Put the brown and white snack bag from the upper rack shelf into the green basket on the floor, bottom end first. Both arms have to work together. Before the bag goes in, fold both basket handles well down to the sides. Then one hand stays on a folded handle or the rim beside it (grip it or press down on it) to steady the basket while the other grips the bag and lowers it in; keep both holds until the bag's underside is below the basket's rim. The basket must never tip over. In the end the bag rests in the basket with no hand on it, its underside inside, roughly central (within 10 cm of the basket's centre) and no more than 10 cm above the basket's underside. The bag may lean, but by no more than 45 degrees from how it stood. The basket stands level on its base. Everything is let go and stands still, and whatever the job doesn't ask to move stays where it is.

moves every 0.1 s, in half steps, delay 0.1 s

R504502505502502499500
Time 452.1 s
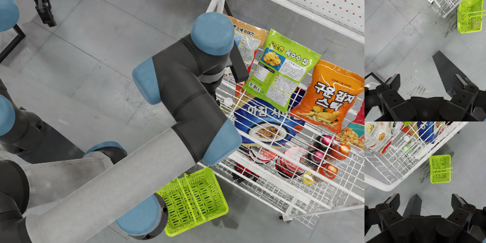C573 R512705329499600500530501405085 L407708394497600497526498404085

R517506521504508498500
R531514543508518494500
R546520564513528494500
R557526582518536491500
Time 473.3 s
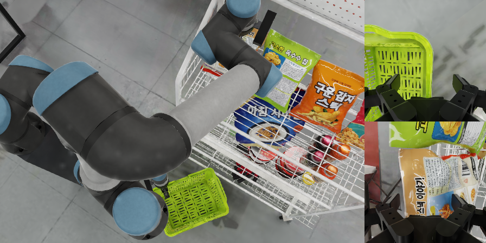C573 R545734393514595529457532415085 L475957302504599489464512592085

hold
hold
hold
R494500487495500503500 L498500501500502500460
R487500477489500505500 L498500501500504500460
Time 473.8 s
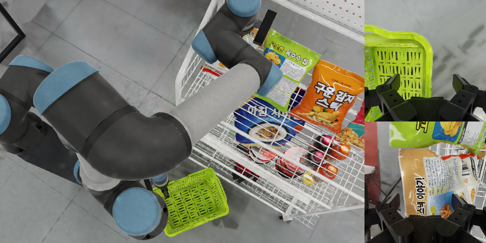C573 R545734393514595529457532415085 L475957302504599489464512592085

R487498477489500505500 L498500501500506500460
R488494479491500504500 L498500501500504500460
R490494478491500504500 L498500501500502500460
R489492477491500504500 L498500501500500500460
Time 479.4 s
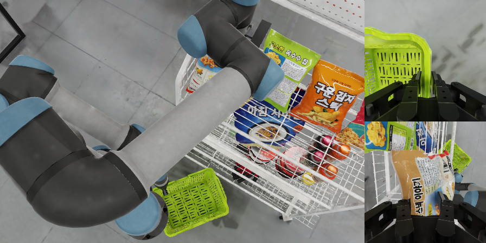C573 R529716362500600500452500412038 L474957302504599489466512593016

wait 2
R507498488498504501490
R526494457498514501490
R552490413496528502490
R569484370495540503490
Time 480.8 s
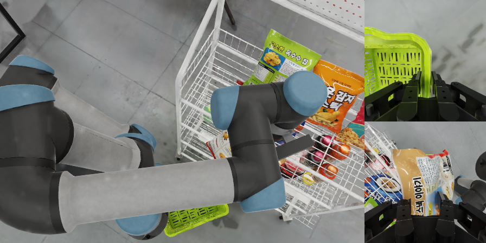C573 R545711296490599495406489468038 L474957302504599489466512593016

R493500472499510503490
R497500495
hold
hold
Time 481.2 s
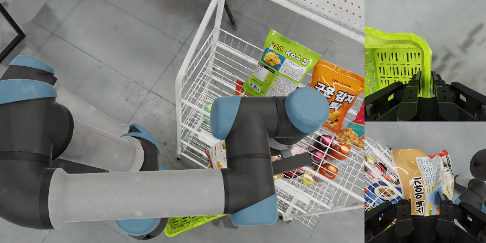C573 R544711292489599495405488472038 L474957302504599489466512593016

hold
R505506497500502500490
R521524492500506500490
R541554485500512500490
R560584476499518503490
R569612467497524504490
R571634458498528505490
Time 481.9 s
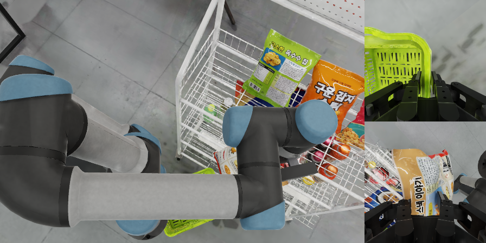C573 R552722289488599495403487480037 L474957302504599489466512593016

R566654449498532505490
R556668440498534505490
R539678437498536505490
R519682438498536505490
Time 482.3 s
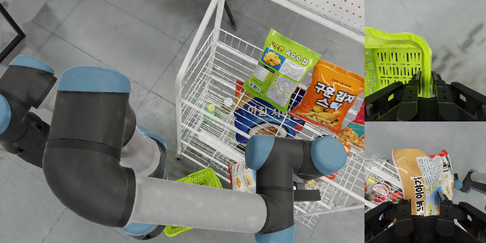C573 R563750280484599497401484500037 L474957302504599489466512593016

R500678440499538507490
R482668444499536507490
R467656449498536505490
R453638458498534505490
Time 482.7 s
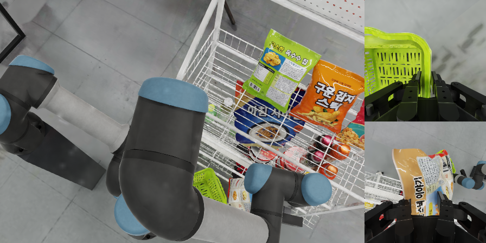C573 R563782269480598500405481523037 L474957302504599489466512593016

R449620467498532505490
R449598476498526505490
R454576482498520505490
R461554488500516504490
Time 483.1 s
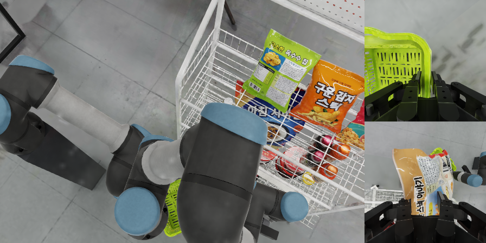C573 R555803263478597502411478541037 L474957302504599489466512593016

R475532494499510503490
R488514499
R496504500
hold
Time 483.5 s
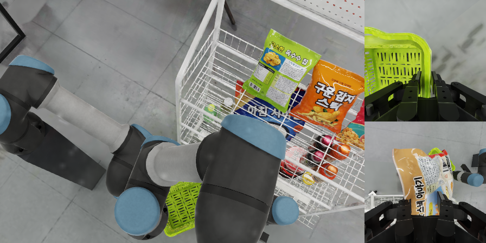C573 R551809262476597503414478546037 L474957302504599489466512593016

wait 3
R502506499
R506518499500504500490
R514536496499510498490
R518556496501514497490
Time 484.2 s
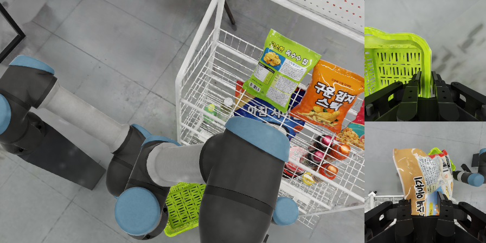C573 R551811262476597503415478547037 L474957302504599489466512593016

R522576496500518496490
R521592497500522496490
R517608499497526495490
R510622502498528496490
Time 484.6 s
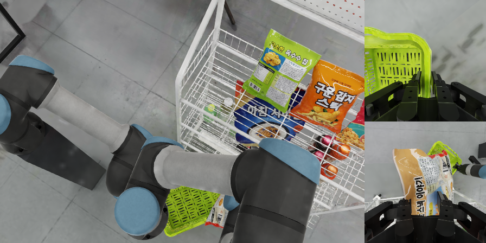C573 R554825261479598506420480557037 L474957302504599489466512593016

R501632506500528496490
R488640512500530496490
R473642517499532494490
R458642524500534496490
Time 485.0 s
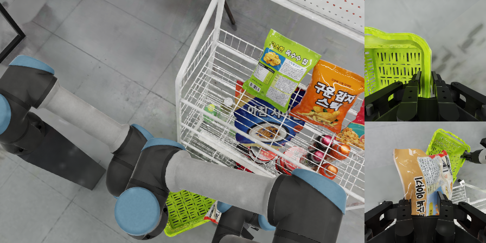C573 R554849262484598508432483571037 L474957302504599489466512593016

R446636530502532495490
R435630535502532495490
R426618540500530496490
R419604543501530497490
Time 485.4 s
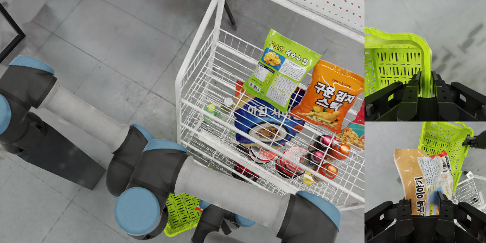C573 R543874268489599511447485583036 L474957302504599489466512593016

R418590546501526497490
R420574545503524496490
R429558541501520497490
R439544534502516499490
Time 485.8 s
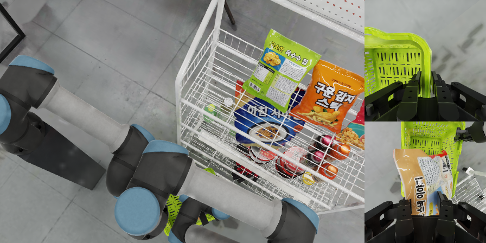C573 R528890276493599514461485591036 L474957302504599489466512593016

R453532527502512499490
R470518516502508499490
R488508508
hold
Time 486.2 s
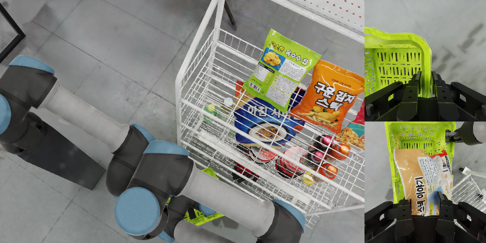C573 R520895280494599515468484593036 L474957302504599489466512593016

hold
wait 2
R503512501
R503542501
R504584498
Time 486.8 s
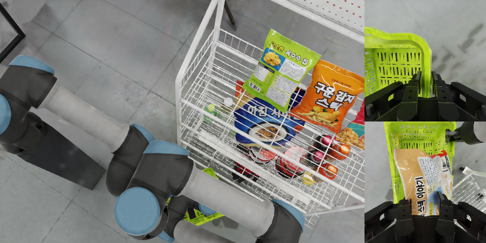C573 R521897280495599515468484593036 L474957302504599489466512593016

R504624498
R502650499
R500664500
R498668501
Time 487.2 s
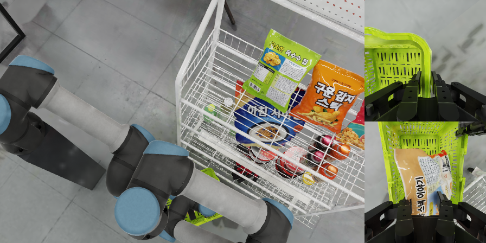C573 R521919280495599515468484594036 L474957302504599489466512593016

R496660502
R493644503
R491620504
R493592503
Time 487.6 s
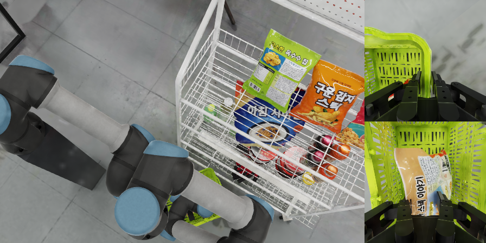C573 R521948280495599515468484594036 L474957302504599489466512593016

R495556503
R496524502
R498506501
hold
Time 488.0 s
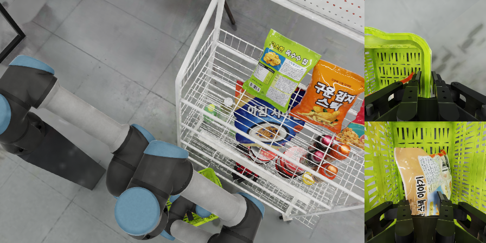C573 R520958280495599515468484594036 L474957302504599489466512593016

hold
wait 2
R500500500500500500540 L500500500500500500540
R500500500500500500540 L500500500500500500540
R500500500500500500540 L500500500500500500540
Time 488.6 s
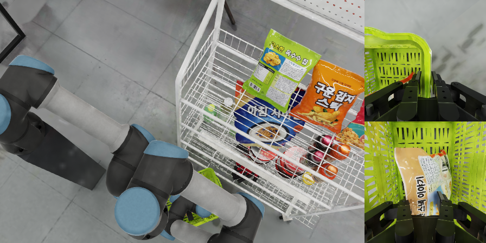C573 R520958280495599515468484593041 L474957302504599489466512593021

R500500500500500500539 L500500500500500500540
R500500500500500500526 L500500500500500500540
R500500500500500500513 L500500500500500500536
L500500500500500500524
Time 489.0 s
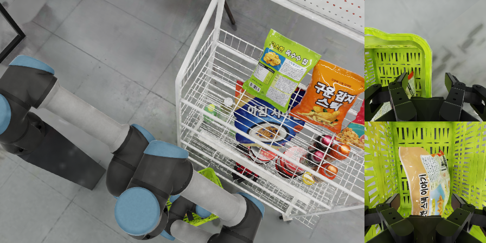C573 R520958280495599515468484593084 L474957302504599489466512593066

L500500500500500500513
hold
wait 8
R500488500 L501494502497498499500
R500476500 L501488502495498498500
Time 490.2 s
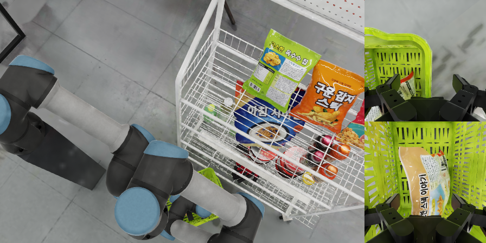C573 R520958281495599515468484593085 L474957302504599488466512593085

R502466499 L501484502491498495500
R504470498 L503484501491498495500
R505470497 L504484500491498495500
R505470497 L503484501492498497500
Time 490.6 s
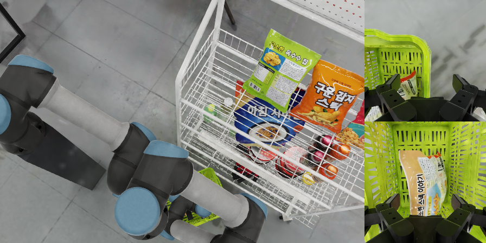C573 R519953281494599515468484593085 L474955302506599484465517592085

R507468497 L504484500492498497500
R507472497 L506484499492498497500
R507474497 L506486499494498496500
R507480497 L508488498
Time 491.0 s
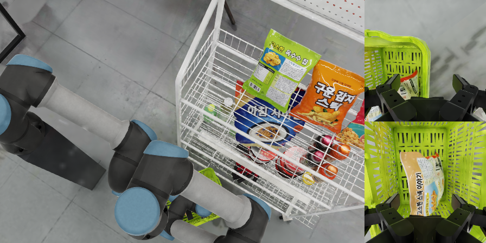C573 R519947281494599515468484593085 L473953303508597479464522591085

R507476497 L507484501494498496500
R509470496 L507480501491498495500
R507464497 L505478502489500496500
R507470497 L507480501491500495500
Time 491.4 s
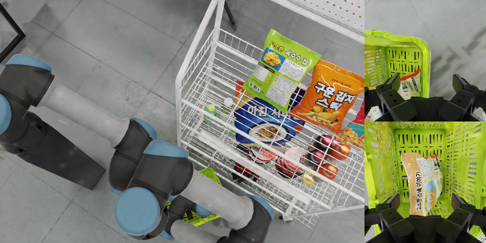C573 R519943281494599515468484593085 L473950303510596475464527589085

R507482497 L509484500492500497500
R507492497 L509488500494500496500
R507496497 L506490499
R507498497 L506490499
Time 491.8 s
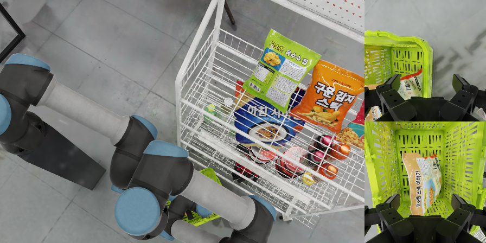C573 R519941281494599515468484593085 L473949303511595472465530589085

R507498497 L506490499496498497500
R507498497 L507490501
R505498497 L507490501495500498500
R505498497 L504492500
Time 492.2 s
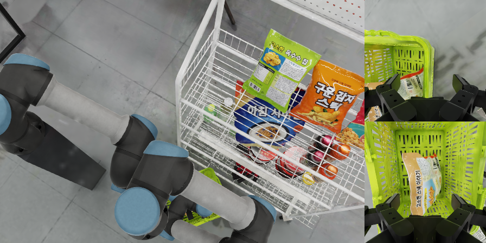C573 R520941281494599515468484593085 L473948303512595470465532588085

R504498498 L506490499496500497500
R504498498 L506490499
R504498498 L507490501496500497500
L506492499
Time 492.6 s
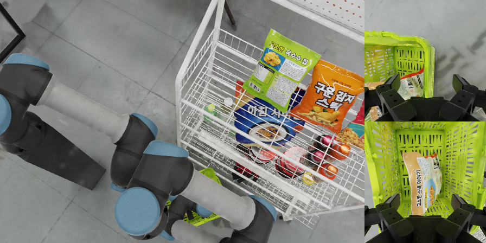C573 R520940281494599515468484593085 L473947304512594469465533588085

L506492499
L508494498
L508494498
L508496498
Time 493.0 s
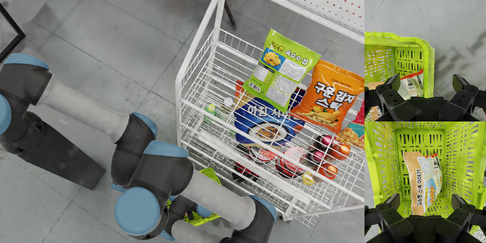C573 R520940281495599515468484593085 L472947304512594468465534587085

L508496498
L508496498
L508496498
L508496498
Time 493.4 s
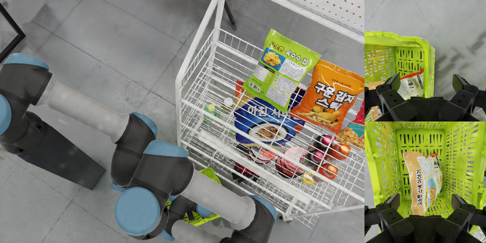C573 R520940280495599515468484593085 L473947304512594468465534587085

L505496497
L505496497
L506496499
L506498499
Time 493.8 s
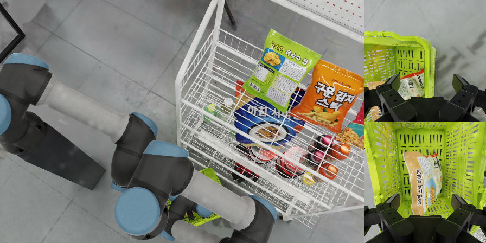C573 R520940280495599515468484593085 L473946304512594468465534587085

L506498499
L505498497
L504498498
L504498498
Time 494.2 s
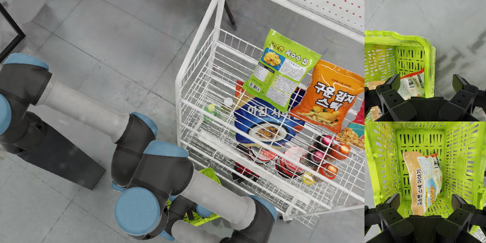C573 R520940280495599515468484593085 L473946304512594468465534587085

L504498498
L504498498
hold
hold
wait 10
done
